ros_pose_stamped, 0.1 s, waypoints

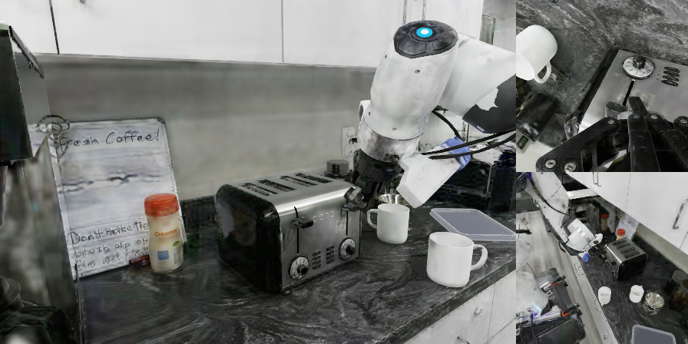R 492 -11 168, 45 -37 -81, 8 92 -38, 0. Camera 143 516 375, 78 -59 -21, -61 -79 -3
pose: {position: {x: 0.4922, y: -0.0109, z: 0.1683}, orientation: {x: -0.008, y: 0.951, z: -0.198, w: 0.236}}
gripper: {position: 0.0000}

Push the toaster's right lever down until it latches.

pose: {position: {x: 0.5125, y: -0.0279, z: 0.1888}, orientation: {x: -0.008, y: 0.952, z: -0.253, w: 0.173}}
gripper: {position: 0.0005}
